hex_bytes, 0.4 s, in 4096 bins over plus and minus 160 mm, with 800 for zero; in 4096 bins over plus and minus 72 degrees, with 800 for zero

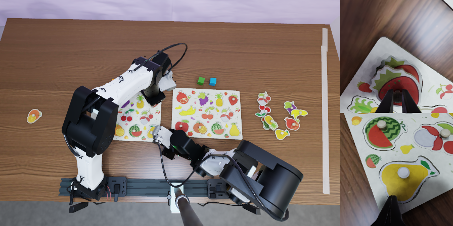R -37 776 125, -70 61 37, 46 -2 89, 0. L -61 762 290, 0 100 0, 55 0 -83, 11. Camera 795, 1 96 29, 100 -1 0

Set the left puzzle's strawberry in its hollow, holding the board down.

800800800800800800FFF7FA7F68048027FA7F9F53
